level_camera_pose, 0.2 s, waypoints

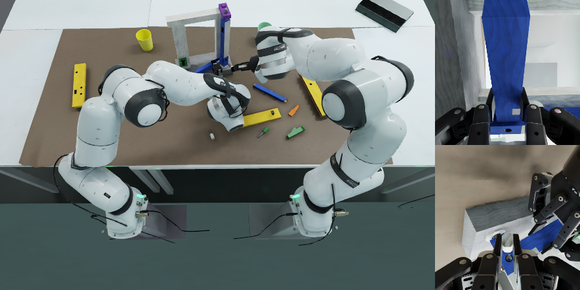R 80 937 794, -69 64 35, -71 -50 -49, 15. L -17 937 817, -28 -2 96, 2 -100 -2, 32. Camera 1034, 0 92 40, 100 0 0
R520734449431564535429450451015 L496734454472498596502400498032

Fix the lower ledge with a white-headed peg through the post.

R520733450431563537429451450000 L497735454472498596502400498000
